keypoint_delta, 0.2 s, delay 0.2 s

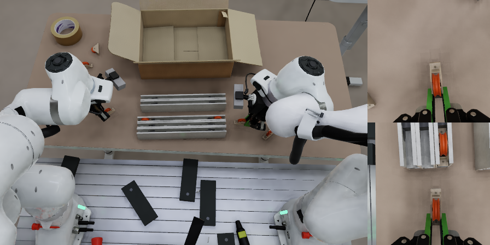R 222 982 476, -28 96 1, 3 0 100, 13. L -280 985 502, 8 99 7, 67 0 -74, 13. Camera 1026, 0 90 43, 100 0 0

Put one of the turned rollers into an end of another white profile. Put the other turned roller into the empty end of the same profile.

R481500493501499511498499485 L529496476491500501519500488
